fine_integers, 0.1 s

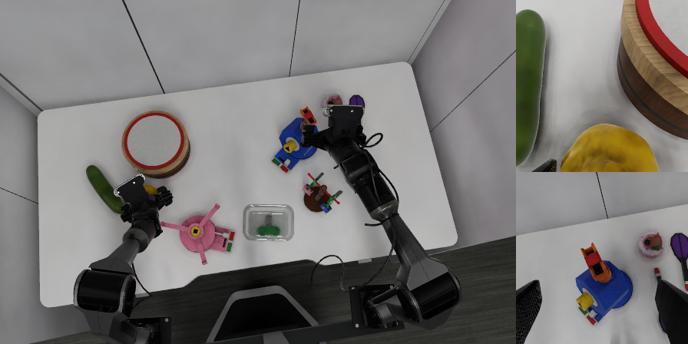R 425 -202 293, 71 9 -70, -6 -98 -19, 89. L 365 281 42, 49 17 -85, 34 -94 1, 79. Camera 65 2 1257, 27 -3 -96, -13 -99 0
42460,-20229,29294,-27554,1906,-11449,8910,36519,28112,4204,-28975,-5167,-8180,7931

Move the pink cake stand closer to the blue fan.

42453,-20225,29293,-27554,1906,-11436,8979,35239,27957,6502,-28782,-5028,-8001,8046
